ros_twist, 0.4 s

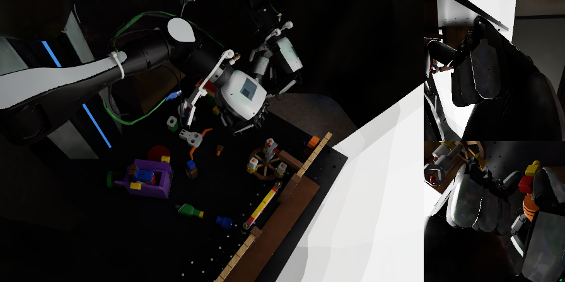R 454 121 81, -1 40 -92, -100 -4 -1, 14, tips 38 92 68, 39 52 72, 24 75 5, 40 72 -8, 55 71 -20. L 455 236 59, 6 -93 -36, 96 15 -24, 0, tips 19 -84 76, 18 -58 77, 14 -73 18, 31 -74 7, 48 -74 -3. Camera 628 -214 665, -28 38 -88, 80 59 0

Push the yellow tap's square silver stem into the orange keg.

right_twist: {linear: {x: 0.000, y: 0.002, z: 0.001}, angular: {x: 0.00, y: 0.00, z: 0.00}}
right_gripper: {position: 0.000}
right_thumb: {thumb_x: 0.000, thumb_y: 0.000, thumb_z: 0.000}
right_index: {index_x: 0.000, index_y: 0.000, index_z: 0.000}
right_middle: {middle_x: 0.000, middle_y: 0.000, middle_z: 0.000}
right_ring: {ring_x: 0.000, ring_y: 0.000, ring_z: 0.000}
right_little: {little_x: 0.000, little_y: 0.000, little_z: 0.000}
left_twist: {linear: {x: 0.000, y: 0.000, z: 0.000}, angular: {x: 0.00, y: 0.00, z: 0.00}}
left_gripper: {position: 0.000}
left_thumb: {thumb_x: 0.000, thumb_y: 0.000, thumb_z: 0.000}
left_index: {index_x: 0.000, index_y: 0.000, index_z: 0.000}
left_middle: {middle_x: 0.000, middle_y: 0.000, middle_z: 0.000}
left_ring: {ring_x: 0.000, ring_y: 0.000, ring_z: 0.000}
left_little: {little_x: 0.000, little_y: 0.000, little_z: 0.000}
